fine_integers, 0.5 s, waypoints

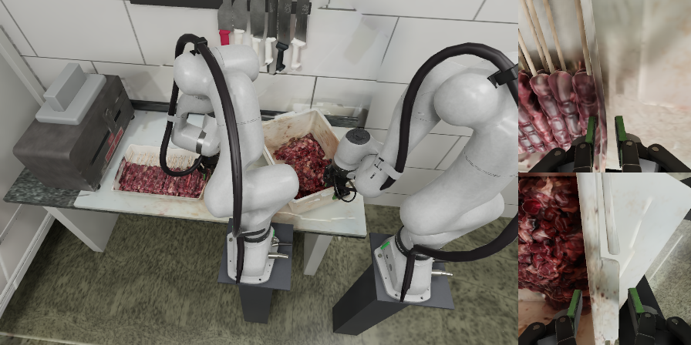R 235 -24 160, 5 4 -100, -88 -47 -7, 55. L 321 503 49, -19 17 -97, -6 -98 -16, 25. Camera -441 196 1189, 58 6 -81, 11 -99 1
23503,-2376,16019,-26432,15842,-420,5550,32089,50318,4855,-29575,605,2956,2510

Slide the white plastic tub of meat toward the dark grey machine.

23504,-2343,15990,-26432,15842,-406,5592,32118,50526,4876,-29556,610,2930,2492
